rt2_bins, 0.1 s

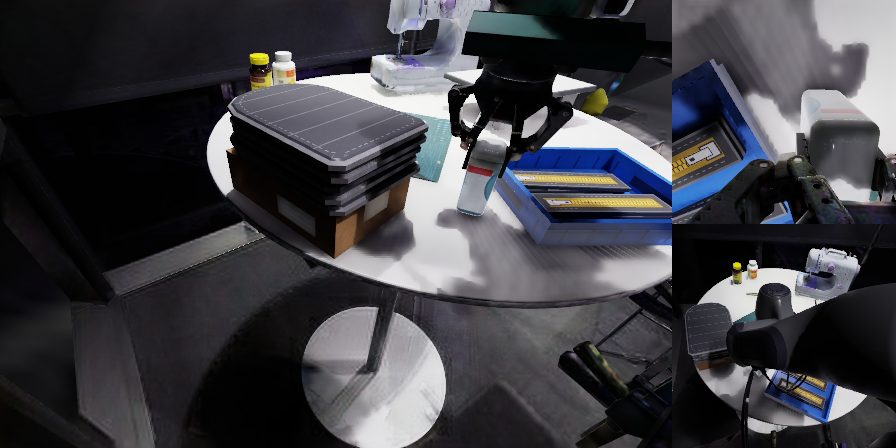R 506 124 69, 0 0 -100, 85 53 0, 40. Camera 289 508 273, 64 -44 -63, -54 -84 4

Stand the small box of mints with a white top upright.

0 129 129 128 128 127 128 64
